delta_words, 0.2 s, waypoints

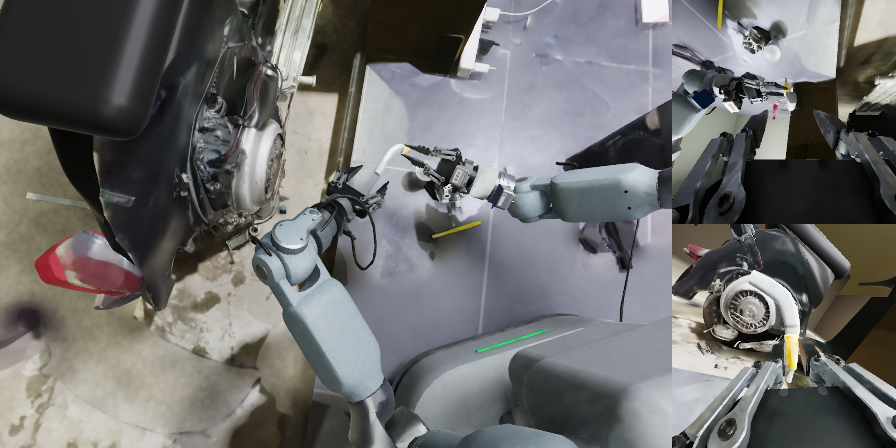R 157 900 332, -92 -5 38, 35 -53 77, 20. L 74 823 250, 54 57 63, -81 15 56, 64. Camera 1284, 0 98 18, 100 0 0

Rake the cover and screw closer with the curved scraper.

R up 3 away 6 tipaway 1 cw 1 tipleft 2 close 20 L down 1 away 2 tipnear 1 ccw 1 tipright 2 close 1
